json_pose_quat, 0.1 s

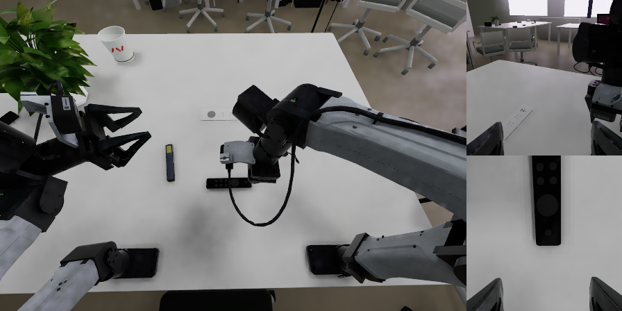R 221 -59 129, -3 19 -98, 100 0 -3, 60. L 260 182 292, 47 -88 0, -88 -47 1, 64. Camera 55 -2 567, 44 -1 -90, -2 -100 0
{"right": {"position": [0.221, -0.059, 0.129], "rotation": [0.078, -0.706, -0.701, -0.058], "gripper": 0.060}, "left": {"position": [0.260, 0.182, 0.292], "rotation": [0.365, 0.609, -0.362, 0.604], "gripper": 0.064}}

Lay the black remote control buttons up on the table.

{"right": {"position": [0.225, -0.053, 0.141], "rotation": [0.084, -0.699, -0.705, -0.083]}, "left": {"rotation": [0.365, 0.610, -0.362, 0.603]}}
